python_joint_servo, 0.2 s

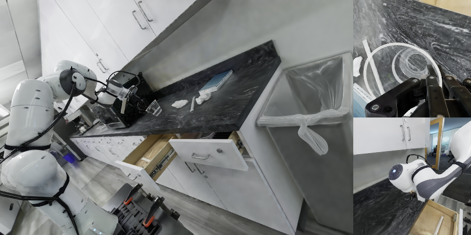R joints 18 42 27 -81 -48 99 40, 601 313 96, 17 -52 -84, -24 80 -55, 8. Camera 122 -694 324, 50 81 -31, 62 -58 -53
arm.servo_j([0.321, 0.727, 0.478, -1.417, -0.844, 1.722, 0.701])
arm.gripper.move(0.008)

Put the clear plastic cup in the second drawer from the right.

arm.servo_j([0.314, 0.709, 0.483, -1.437, -0.832, 1.713, 0.693])
arm.gripper.move(0.007)
